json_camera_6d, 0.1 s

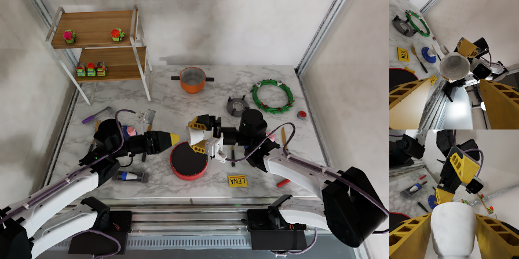R -7 16 683, -100 -3 9, -1 -87 -49, 61. L -61 26 670, 97 -16 20, 20 -2 -98, 76. Camera 850, 1 -50 -86
{"right": {"position": [-0.007, 0.016, 0.683], "rotation": [-0.094, 0.490, -0.867, -0.014, -0.871, -0.491], "gripper": 0.061}, "left": {"position": [-0.061, 0.026, 0.670], "rotation": [-0.164, -0.986, -0.011, 0.201, -0.023, -0.979], "gripper": 0.076}}

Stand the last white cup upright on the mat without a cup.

{"right": {"position": [-0.007, 0.016, 0.683], "rotation": [-0.094, 0.490, -0.867, -0.014, -0.871, -0.491], "gripper": 0.055}, "left": {"position": [-0.044, 0.021, 0.675], "rotation": [-0.164, -0.986, 0.015, 0.218, -0.051, -0.975], "gripper": 0.077}}
